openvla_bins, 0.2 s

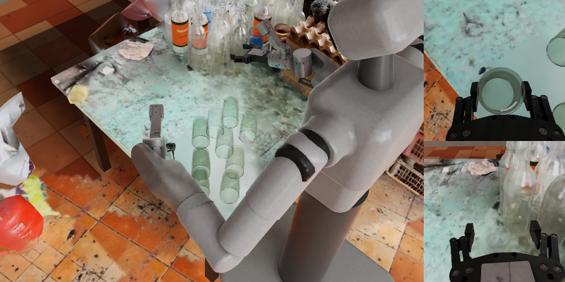R 102 -321 1555, -77 -28 58, 61 -58 53, 70. L -165 16 1397, -5 -8 100, 100 -4 5, 54. Camera 1176, 2 -64 -76

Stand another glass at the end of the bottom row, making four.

128 128 128 128 128 128 255 134 121 123 128 129 129 163
